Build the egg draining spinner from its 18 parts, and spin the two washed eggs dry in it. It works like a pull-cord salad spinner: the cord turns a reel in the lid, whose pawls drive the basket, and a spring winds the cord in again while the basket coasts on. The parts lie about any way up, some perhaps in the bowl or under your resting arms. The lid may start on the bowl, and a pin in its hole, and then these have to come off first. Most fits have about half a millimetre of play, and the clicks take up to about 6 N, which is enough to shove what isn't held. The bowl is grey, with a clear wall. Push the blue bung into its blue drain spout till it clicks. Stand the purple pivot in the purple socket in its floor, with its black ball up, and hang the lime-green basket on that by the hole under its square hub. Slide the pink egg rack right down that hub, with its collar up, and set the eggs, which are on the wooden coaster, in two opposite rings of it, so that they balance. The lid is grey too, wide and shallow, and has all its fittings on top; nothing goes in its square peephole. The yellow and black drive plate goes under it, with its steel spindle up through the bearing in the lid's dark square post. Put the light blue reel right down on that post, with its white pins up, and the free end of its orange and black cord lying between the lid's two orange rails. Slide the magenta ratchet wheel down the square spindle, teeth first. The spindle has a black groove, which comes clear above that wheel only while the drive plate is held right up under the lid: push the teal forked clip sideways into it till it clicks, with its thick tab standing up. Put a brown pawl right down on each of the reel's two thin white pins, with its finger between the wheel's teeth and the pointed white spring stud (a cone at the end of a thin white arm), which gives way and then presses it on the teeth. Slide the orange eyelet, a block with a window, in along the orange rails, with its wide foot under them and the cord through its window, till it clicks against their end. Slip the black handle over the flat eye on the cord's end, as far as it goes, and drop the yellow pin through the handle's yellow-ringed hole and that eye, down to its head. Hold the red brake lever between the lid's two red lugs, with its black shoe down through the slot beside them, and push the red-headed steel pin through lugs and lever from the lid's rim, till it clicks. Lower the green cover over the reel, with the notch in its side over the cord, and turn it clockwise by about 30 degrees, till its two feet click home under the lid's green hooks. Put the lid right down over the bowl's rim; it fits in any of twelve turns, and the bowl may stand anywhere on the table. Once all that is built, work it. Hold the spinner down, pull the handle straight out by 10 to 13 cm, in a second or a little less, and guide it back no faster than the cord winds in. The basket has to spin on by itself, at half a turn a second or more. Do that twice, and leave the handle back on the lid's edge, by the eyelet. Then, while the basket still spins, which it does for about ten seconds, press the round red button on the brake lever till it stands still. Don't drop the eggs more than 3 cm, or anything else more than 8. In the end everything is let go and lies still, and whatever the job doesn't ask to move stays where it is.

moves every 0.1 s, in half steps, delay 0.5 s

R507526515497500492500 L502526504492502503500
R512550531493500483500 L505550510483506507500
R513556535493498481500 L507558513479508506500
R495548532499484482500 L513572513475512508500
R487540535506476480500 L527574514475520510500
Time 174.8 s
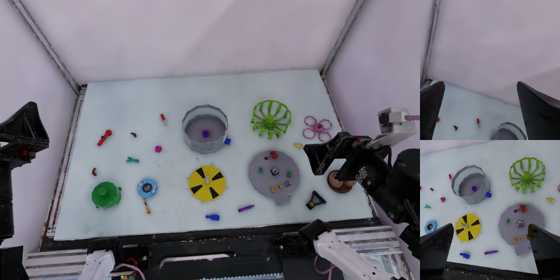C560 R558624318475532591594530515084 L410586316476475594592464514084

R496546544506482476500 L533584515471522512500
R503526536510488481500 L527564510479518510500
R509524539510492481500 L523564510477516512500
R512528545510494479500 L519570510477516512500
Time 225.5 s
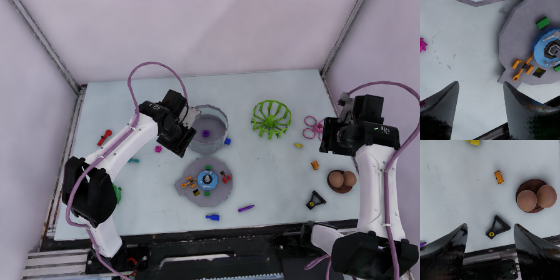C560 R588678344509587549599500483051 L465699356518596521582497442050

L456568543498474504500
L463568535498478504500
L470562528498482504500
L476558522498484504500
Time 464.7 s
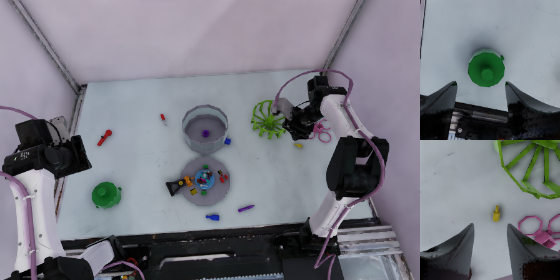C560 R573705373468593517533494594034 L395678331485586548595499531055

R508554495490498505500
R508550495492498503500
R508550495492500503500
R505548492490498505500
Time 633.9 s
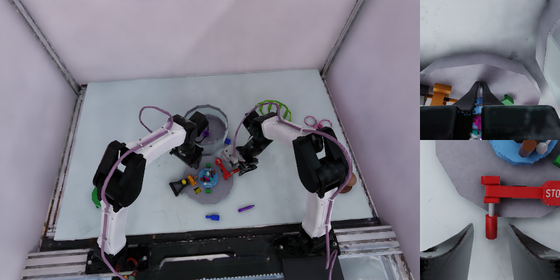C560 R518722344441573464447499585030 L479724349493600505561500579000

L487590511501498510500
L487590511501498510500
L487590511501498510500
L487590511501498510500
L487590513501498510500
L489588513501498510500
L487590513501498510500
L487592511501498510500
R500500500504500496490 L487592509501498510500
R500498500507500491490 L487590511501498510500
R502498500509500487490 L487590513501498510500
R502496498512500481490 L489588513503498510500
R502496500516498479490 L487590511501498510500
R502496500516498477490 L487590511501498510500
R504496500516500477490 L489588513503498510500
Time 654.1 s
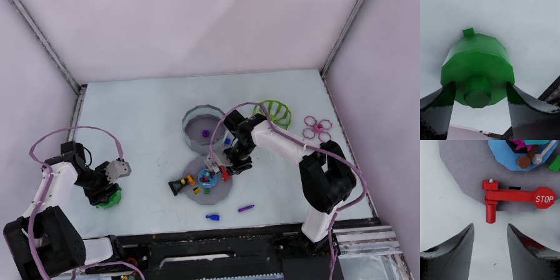C560 R516714341463591479449500586035 L404716322524596512546499411057

L496502504500502502469
L498502500500502500489
L498502500500502500489
L498502500500502500489
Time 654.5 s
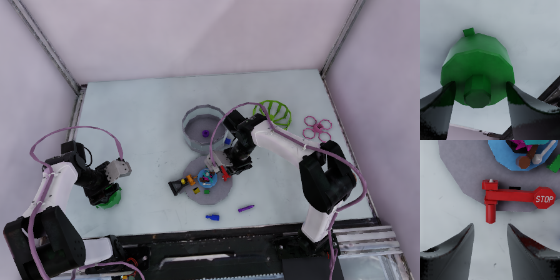C560 R516714341463591479449500586035 L404716322523597511547499412052

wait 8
R509486487500514506500 L498492500
R518474475499528512500 L498482500
R525466464499540518500 L500464500
R521448466504548524500 L504444500
R510448473508548529508 L528430506500490500490
R506462474506548527508 L554426504500478500490
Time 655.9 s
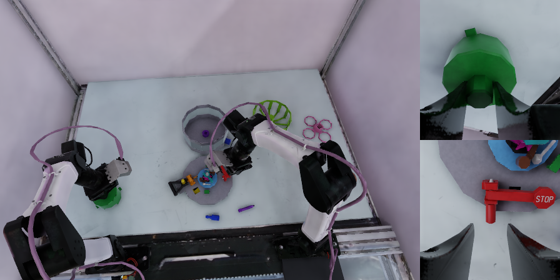C560 R516714341463591479449500586035 L404716322523597512547499412028

R499476484502538522506 L558438499500476498490
R499482490502534522505 L563440495500466498490
R499482492502534522505 L564442499500460498490
R501482488504532522500 L570442504500458498490
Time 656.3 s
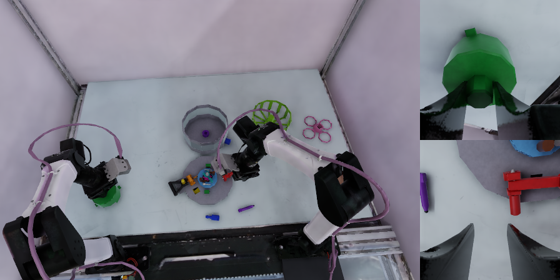C560 R522712335458589484465500594036 L404713324523597512547500412028

R503476484506534523500 L576444508502454498490
R503474484506536525500 L576448508502448498490
R503478488506534523500 L564454507502452498490
R505480488504536522500 L567458511504450498490
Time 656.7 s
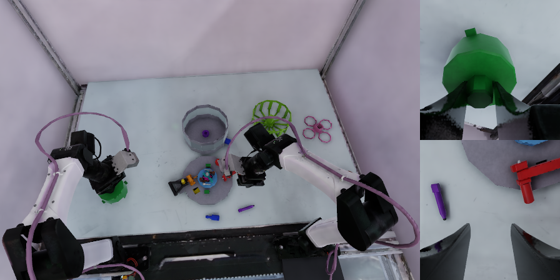C560 R525711330450586493484498599045 L413706325522597513553499415028

R505480488504536522500 L569462516504448498490
R505482492505534518500 L565468517506452500490
R507480491507534519500 L570470524506450498490
R507478491507536519500 L572470528508448499490
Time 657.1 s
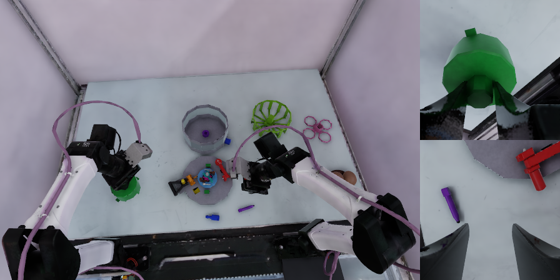C560 R528710325444583502500497600047 L426702326520597515565498424028

R509484491507534517500 L566468529508452499490
R511480491507536517500 L572468530510450499490
R511480493507536515500 L574468530510448499490
R508482495505532512500 L566470527510454499490
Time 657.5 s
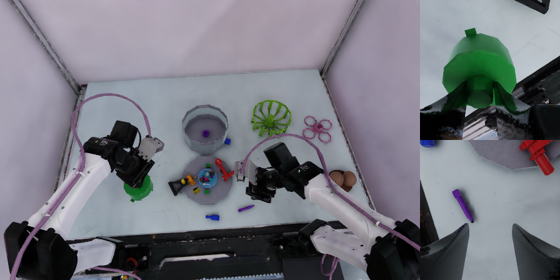C560 R530709320439579511517499599047 L437699327516597517578498437028

R504486500505522508500 L572468528510452497490
R500492504504512504500 L572468528508450497490
R500498506502506502500 L566468527508454499490
R498500504 L568468524506454498490
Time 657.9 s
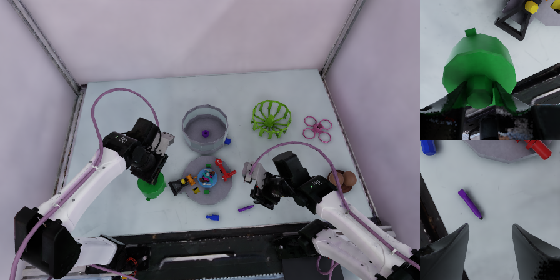C560 R533708317437574522533500594047 L449698328512598519588498452028

R498498504 L567468519506450500490
R496496506 L557468515506456500490
R496496506 L563464515506454500490
R496494506 L563464515504452500490
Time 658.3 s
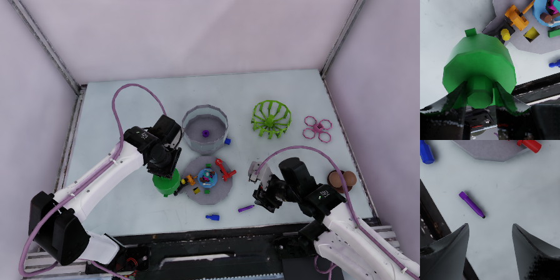C560 R534706316437572530543500590047 L461696332508597522595499469028

R496494506 L555462514504456502490
R496492506 L553466514504458502490
R496494506 L540468507504460504490
R498496504 L534468507504464504490
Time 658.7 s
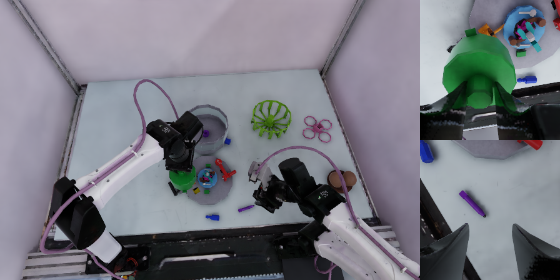C560 R534707316437572530544501590047 L474695334505597524599498487028

L522470506504470504490
L510482503504476504490
L498492504504482506490
L496498504504486504490
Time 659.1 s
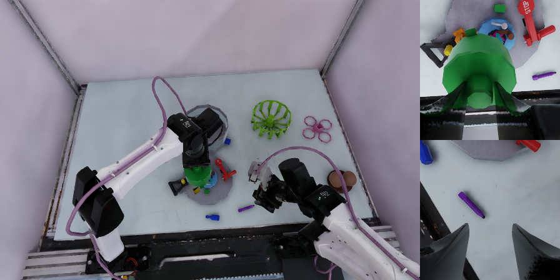C560 R534706316437571531544500590047 L486692337501597525600498504028

L496492506506490504490
L494492505506494502490
L492494505506496502490
L491500507506498502490
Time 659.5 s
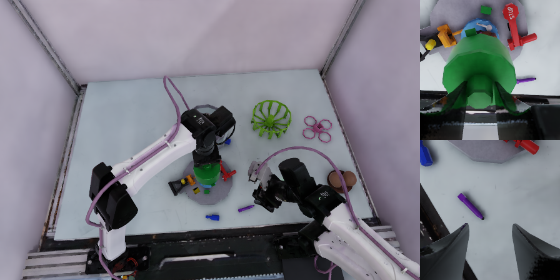C560 R533706316437571531544499590047 L492692337498597524599498517028

L491504507506498502490
L491502507508498503490
L493494507508498503490
L493488509508498501490
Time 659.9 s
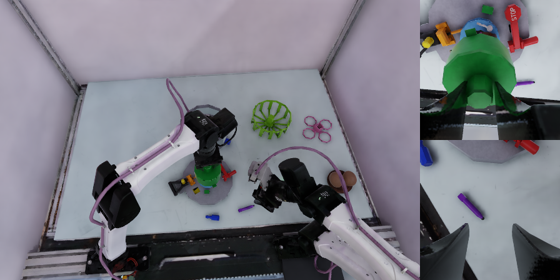C560 R533706316437571531544499590047 L493693337496597523598499521028

L493484509508498501490
L493484509508498501490
L491484507508498501490
L493484507508498501490
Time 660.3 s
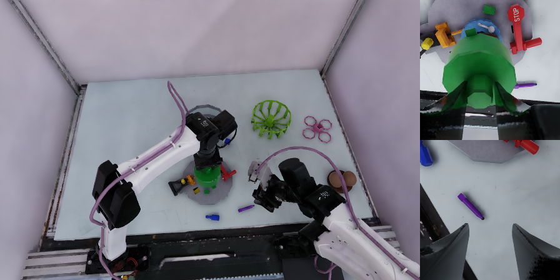C560 R533706316437571531544499590047 L492696337495597523598500521028

L494484505
L496484502
L498486500
L498486500
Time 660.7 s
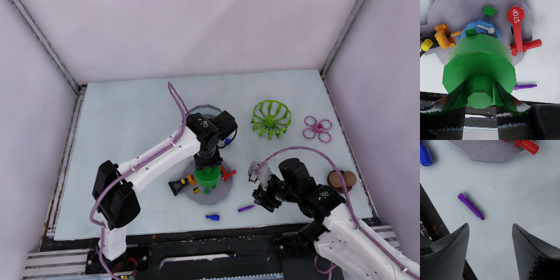C560 R533706316437571531544499590047 L492696337495597523598500521028

L500490498
L500496498
hold
L500504498
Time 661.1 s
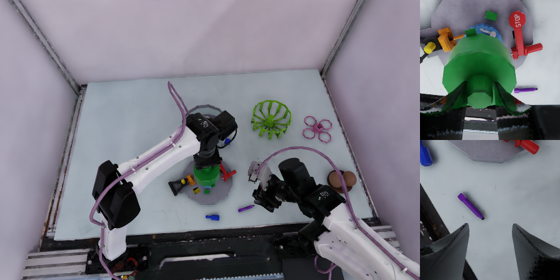C560 R533706316437571531544499590047 L492696338493597525598501522028

hold
hold
hold
L500508502
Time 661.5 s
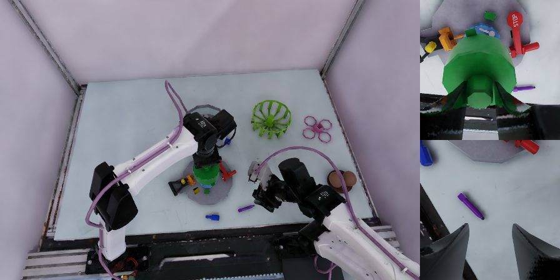C560 R533706316437571531544499590047 L491694338495596527598499522028

L498512506
L498514506
L497514508
L499516510
L499512510
L499514512
L497516512
L495516512
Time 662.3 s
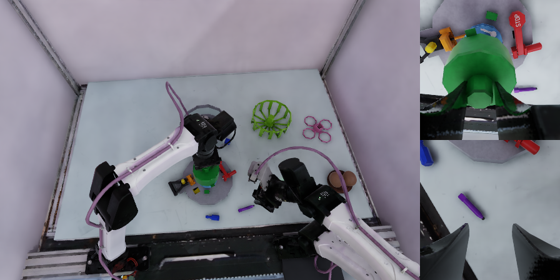C560 R533706316436571531543499590047 L491696338494596526598500522028

L495516512500498500490
L497516512
L497518512
L495520512
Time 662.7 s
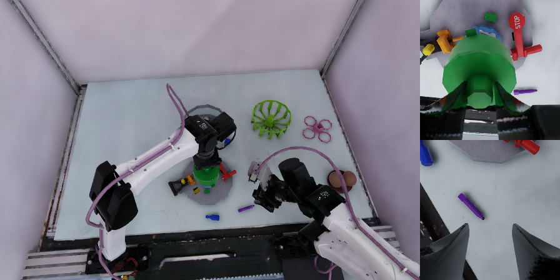C560 R533706316436571531543499590047 L491697338494596527598500522028

L495518512
L497518510
L497518510
L497516510
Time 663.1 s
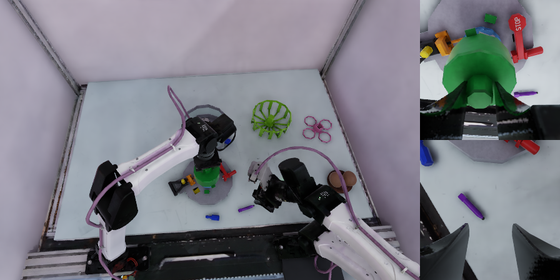C560 R533706316436571531543499590047 L492699338494596527598500522028

L495518512
L495518510
L495518510
L497518510
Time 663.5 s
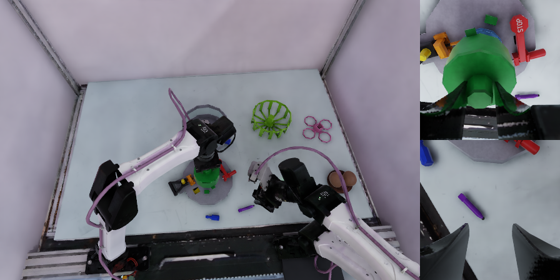C560 R533706316436571531543499590047 L492702338494596527598500522028

L497514512
L497510512
L495508510
L493508509
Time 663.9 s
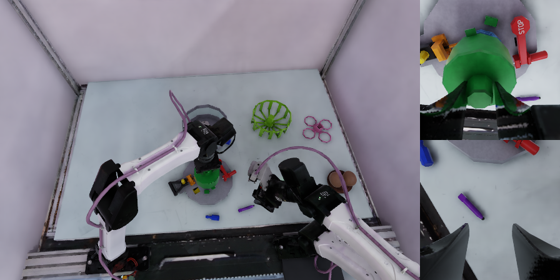C560 R533706316436571531543499590047 L492704338494596527598500522028

L496508506
L496508506
L498506502
L498506500
